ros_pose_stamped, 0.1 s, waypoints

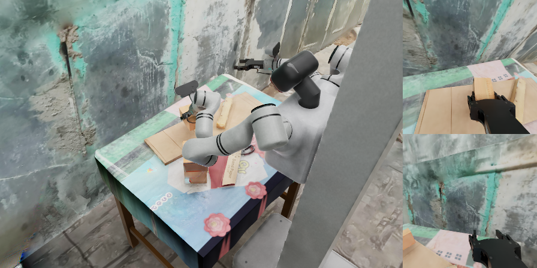R 516 -329 184, 93 25 -27, 25 -97 -2, 64. L 479 58 111, 58 -32 -75, -33 -93 14, 59. Camera -319 825 1040, 50 -53 -69, -72 -69 0
right_pose: {position: {x: 0.5158, y: -0.3294, z: 0.1841}, orientation: {x: -0.790, y: -0.096, z: -0.599, w: 0.084}}
right_gripper: {position: 0.0642}
left_pose: {position: {x: 0.4792, y: 0.0577, z: 0.1113}, orientation: {x: 0.926, y: -0.136, z: 0.329, w: 0.124}}
left_gripper: {position: 0.0590}

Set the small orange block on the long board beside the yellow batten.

left_pose: {position: {x: 0.4696, y: 0.0393, z: 0.1057}, orientation: {x: 0.926, y: -0.121, z: 0.337, w: 0.119}}
left_gripper: {position: 0.0186}
